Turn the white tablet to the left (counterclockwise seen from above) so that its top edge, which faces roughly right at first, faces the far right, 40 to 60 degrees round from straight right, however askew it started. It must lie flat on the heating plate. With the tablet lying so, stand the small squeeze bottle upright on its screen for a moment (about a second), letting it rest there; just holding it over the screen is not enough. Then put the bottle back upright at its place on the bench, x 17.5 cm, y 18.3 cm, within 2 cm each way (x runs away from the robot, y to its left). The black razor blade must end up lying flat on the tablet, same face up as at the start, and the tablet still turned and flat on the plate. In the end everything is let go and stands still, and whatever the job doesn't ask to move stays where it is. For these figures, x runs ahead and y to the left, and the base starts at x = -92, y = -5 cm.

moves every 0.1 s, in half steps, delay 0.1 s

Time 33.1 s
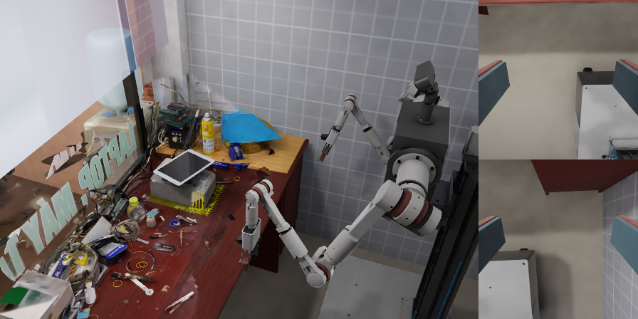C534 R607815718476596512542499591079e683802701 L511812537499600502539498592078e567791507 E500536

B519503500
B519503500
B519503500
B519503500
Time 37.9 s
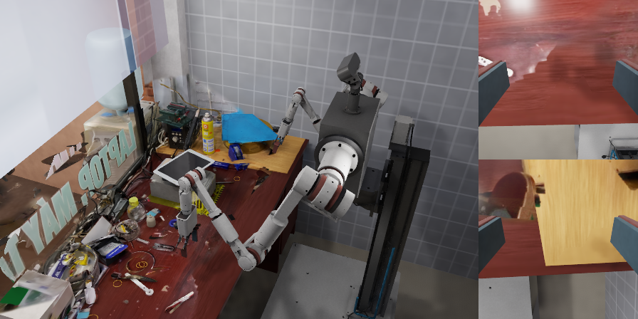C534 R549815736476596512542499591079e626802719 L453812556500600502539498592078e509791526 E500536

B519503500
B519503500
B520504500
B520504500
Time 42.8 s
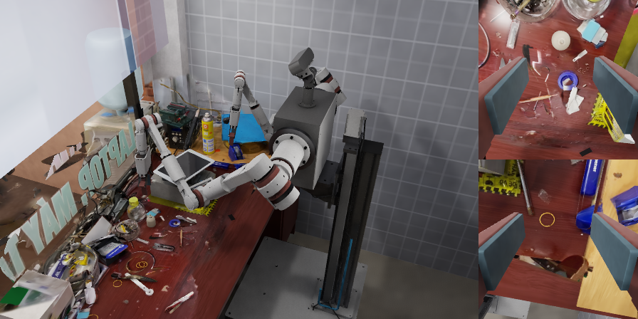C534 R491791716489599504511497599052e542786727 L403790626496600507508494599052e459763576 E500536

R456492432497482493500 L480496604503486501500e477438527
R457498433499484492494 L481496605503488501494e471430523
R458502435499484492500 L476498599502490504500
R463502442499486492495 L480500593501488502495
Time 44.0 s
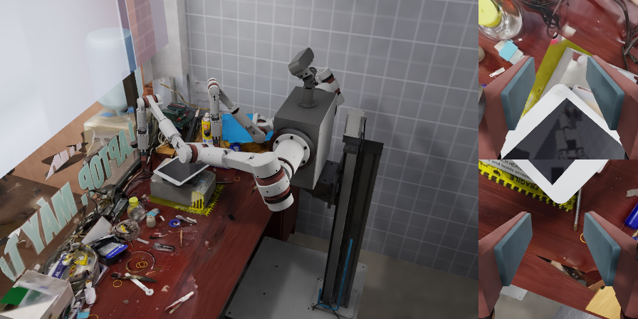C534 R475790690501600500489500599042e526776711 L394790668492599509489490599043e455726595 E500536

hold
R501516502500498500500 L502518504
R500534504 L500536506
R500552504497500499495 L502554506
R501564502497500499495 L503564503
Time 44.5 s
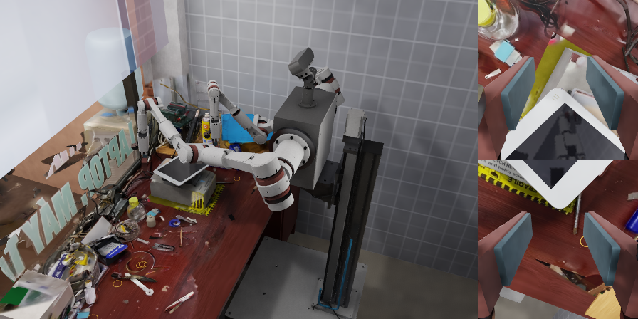C534 R474795691500600500489500599041e528778711 L394795669492599509489490599043e456727595 E500536

R498558501 L506556500e495522487
R494546500 L506546500e492518486
R482524499 L506526498
R473506498 L509506501
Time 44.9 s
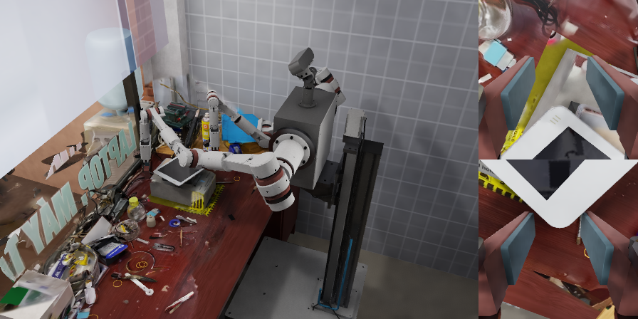C534 R473806691500600499489501599038e533783711 L395805670492599509490490599043e456731594 E500536

R471500499500498500500 L510502498500498500500
R472500501500496500500 L511502495
R475500519500484500500 L514504481501484497500e483540464
R482500534500470500500 L516500470503470497500e477550451
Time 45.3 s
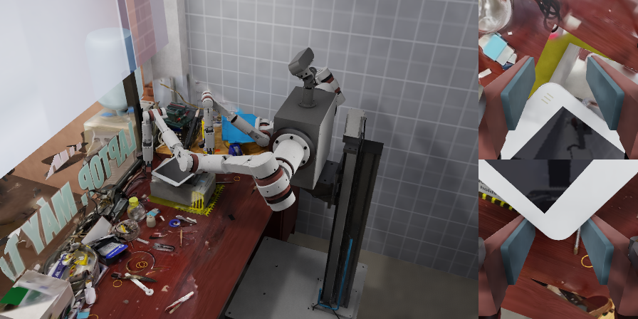C534 R467807691501600499485501599038e531781712 L398806669492599509486490598043e455737591 E500536

R479500543502466499500 L515504459504466498500
R478498546502466499500 L522504460503466497500
R476498542500466500500 L525502466503466497500
R474500541500466500500 L527502465503464497500e494544459
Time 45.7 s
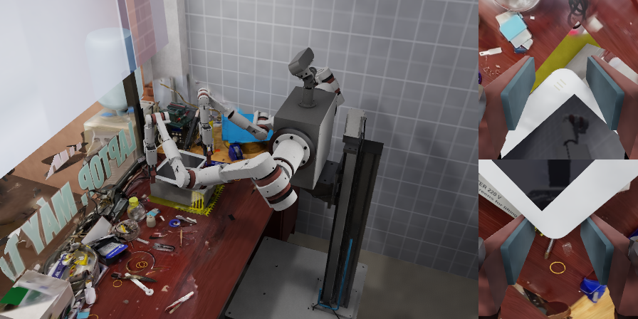C534 R463807699501600499459501591038e529777720 L402806661491599509461489591043e453748582 E500536

R471500540501466502500 L531502470503466497500e493540457
R467498540501466502500 L531504465503466497500
R467500535500466500500 L533502471504466498500
R466500532500466500500e484476509 L537504474503466497500
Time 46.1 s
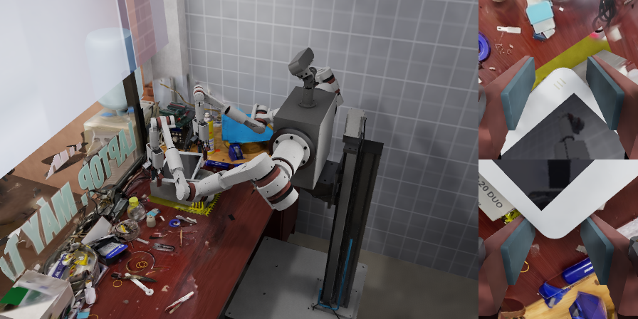C534 R456807707501600499436501576038e527772727 L408806654491599509437488576043e454757575 E500536

R463498531500466500500e481476501 L540504477503466497500e510532478
R461498525500466500500 L540502481503466497500e508528477
R457498522500466500500 L542502482503466497500
R458500520500466500500 L543502484503466497500
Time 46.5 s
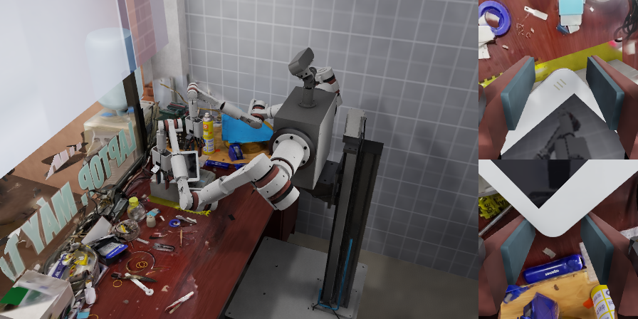C534 R448807714501600499417501556038e523766729 L417806649491599508418488556043e457765572 E500536

R458498518500466500500 L546502490503466497500
R457498516500466500500e474468485 L547502493503466497500e520526496
R465498510500474500500e478476479 L538502497503474497500e513518495
R477498501500482500500 L524500496502482499500
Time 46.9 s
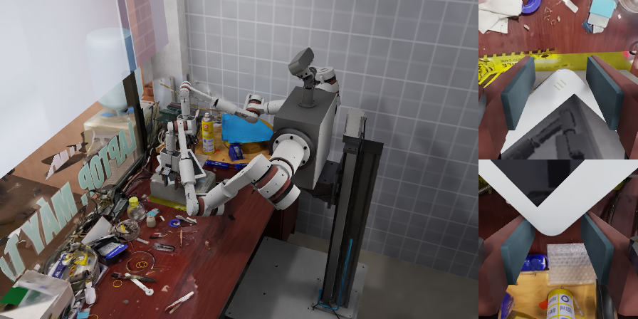C534 R439807718501600500406501533038e518759729 L426806647491599509406489533043e462771572 E500536

R487498501500490500500 L514502496502490499500
R496498500 L504502500
hold
hold
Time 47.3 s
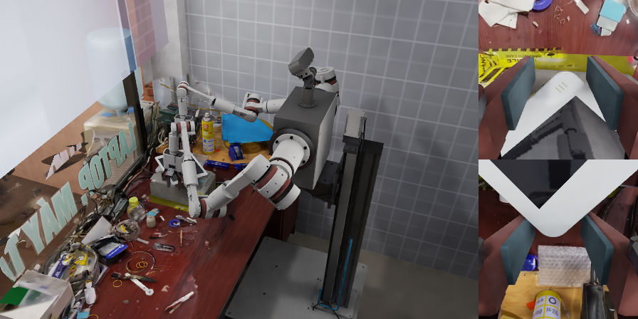C534 R436807718501600499404501527038e517757728 L429807647491599509404489527043e463773571 E500536

hold
R506500515 L496498484
R510500530 L491500467
R529500544500504500500 L480504456498508501500
R546498552 L472508449496518502500
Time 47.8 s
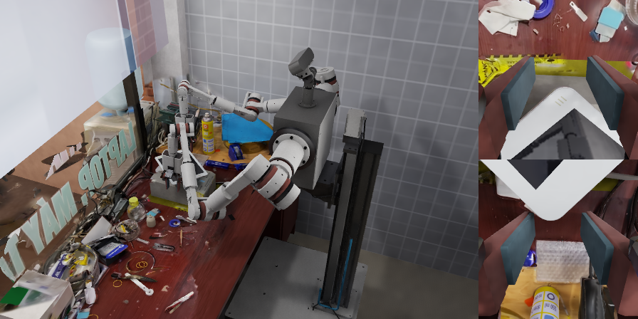C534 R438806722500600500404501527038e518759730 L427806642491599509405489529043e462774568 E500536

R563496506500510500500e537554500 L470510460495536504500
R581494460502518499500e540570472 L472512475494552507500
R582496438501518502505 L469512478492556508504
R583498439499516503505 L468514481490556506500
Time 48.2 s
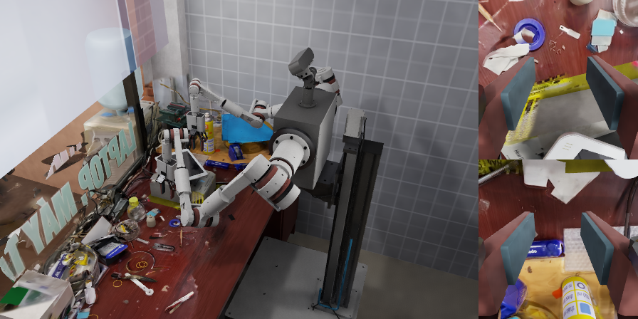C534 R455805719501600500408500538038e527770729 L421809635491599508423488562043e456772558 E500536

R583496439498516501506 L468514481490556508507
R583494439500516500500 L469514483492556508505
R581498436500516500505 L469514483492556506507
R578500433500516500500 L469512483492556508505e481486475
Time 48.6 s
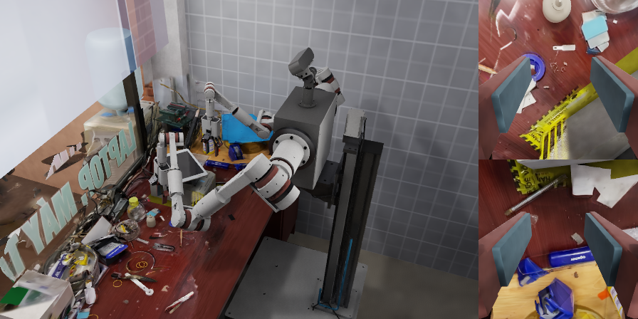C534 R471804707500600500413500549044e534780723 L416812632489599506453489588050e450768552 E500536

R572506422500516500505 L468514481492556508507e486488476
R563514417500518500500 L472516484492556506500
R551522409500518500500 L469514483492556508506
R539528408498518501500 L469512483492556508500
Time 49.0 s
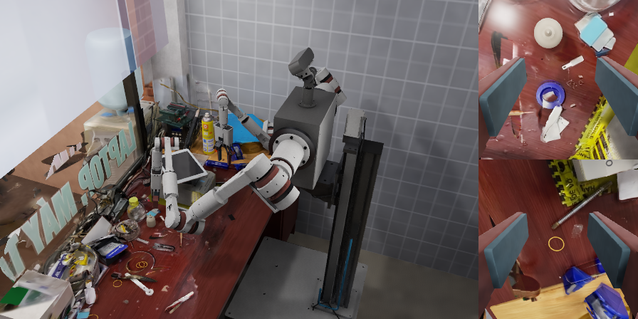C534 R486806691500600500421500561048e540788711 L409815629486599506497493600057e446764546 E500536

R529536403498518501500 L473512483492550506506e495496483
R519540401500516500500 L477510486493540505500e502504490
R511542402499514498500 L486508493497526503500
R506546400499516498500 L491506493499516503500
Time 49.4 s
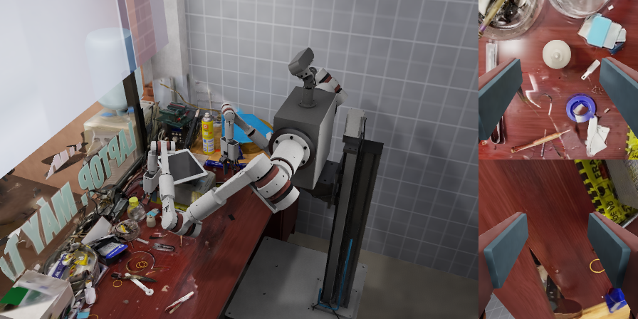C534 R491815669500600500431500573048e547794694 L403817626484598506533499594062e444763542 E500536

R505546403500516500500e522508449 L494502496498510501500
R505544403500514500500e517504458 L497502497e508510508
R506542415500514500500 Le512516508
R506540417499514498500
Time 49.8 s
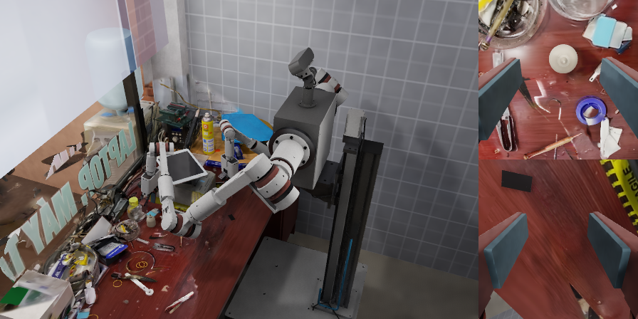C534 R491823651499600500440499580048e551795684 L403818625484598506538501593062e444763542 E500536

R505528439499510498500
R503520455500506500500e495498498
R502512473e485498517
R500506494
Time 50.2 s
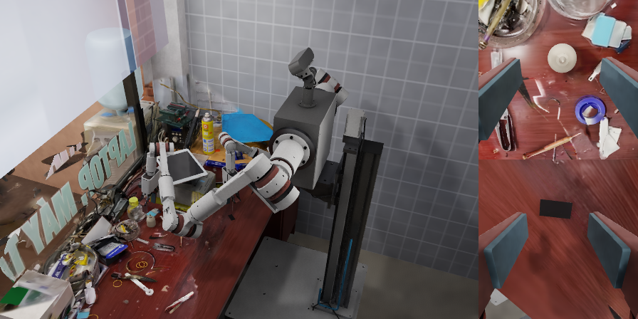C534 R492829638500600500446500584048e554795678 L403818625484599506538500593062e445764542 E500536

hold
Le506508504
Le506508504
hold
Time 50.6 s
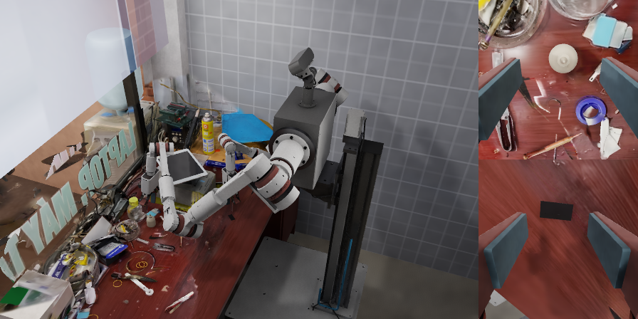C534 R492830638500600500446500584048e553795679 L403818625484598506538501593062e445765543 E500536

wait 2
L501516502500502500500
L499534503
L498554501
L499566503501500502500
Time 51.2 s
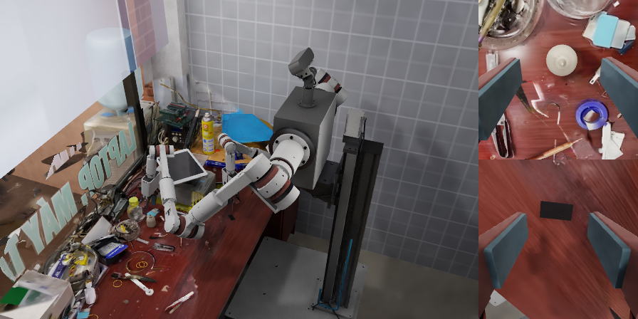C534 R492830638500600500446500584048e553795679 L402824626484598507538500592062e447767542 E500536

L500566500e527534502
L499564498e526532506
L501550502499500498496
L500534500
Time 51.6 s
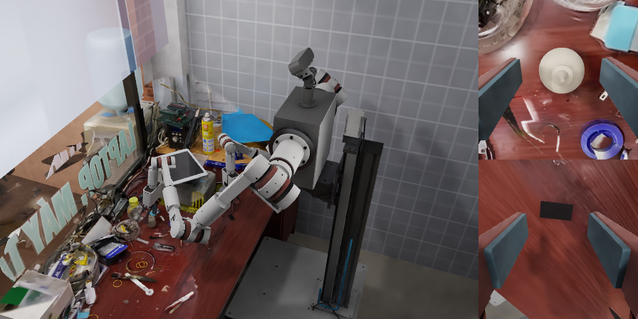C534 R492830638500600500446500584048e553795679 L402836626483598507539500592062e451772542 E500536

L500516500500500500460
L502504499500500500460
L500500500500500500472
L499500498500500500483
